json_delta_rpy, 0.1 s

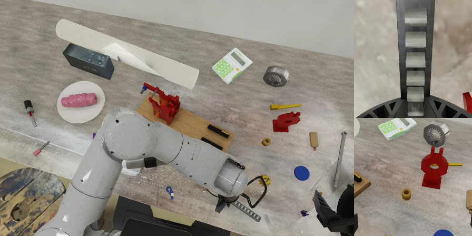R 261 -413 302, 76 31 -58, 38 -92 1, 89. L 226 -200 18, -10 -24 -97, 93 -37 -1, 20. Camera 105 -29 965, 38 9 -92, 23 -97 0

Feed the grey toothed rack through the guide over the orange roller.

{"left": {"position": {"x": 0.9, "y": -0.4, "z": 9.3}, "rotation": {"roll": -0.1, "pitch": 0.1, "yaw": 0.3}, "grip": 0.00}}
